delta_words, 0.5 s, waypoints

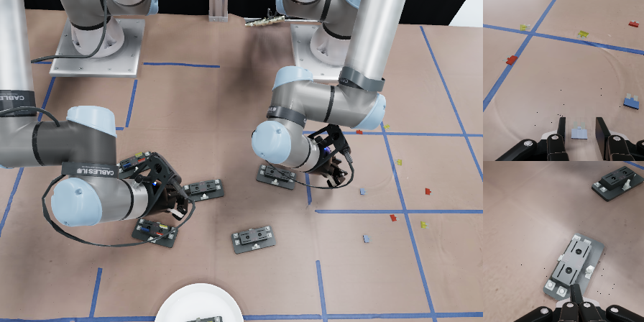R -89 756 342, 47 78 42, 66 0 -75, 0. L 298 768 431, 69 69 21, 29 0 -96, 32. Camera 798, 5 86 50, 100 -6 0

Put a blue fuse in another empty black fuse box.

R down 8 tipaway 0 open 1 L left 1 down 8 cw 1 close 6
